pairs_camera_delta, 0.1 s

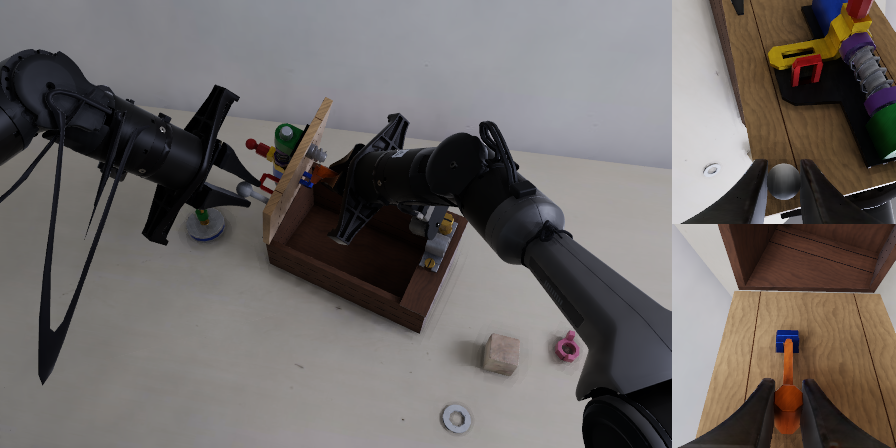R 1 -57 647, -55 -7 83, -45 87 -23, 13. L -103 -39 562, 59 27 76, 45 -89 -3, 18. Camera 697, 0 -60 -80

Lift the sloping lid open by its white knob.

R: position x=-7 y=-4 z=-6 rotation rx=+0.6 ry=-0.8 rz=-0.1 grip=-13 | L: position x=+0 y=+0 z=+0 grip=-5
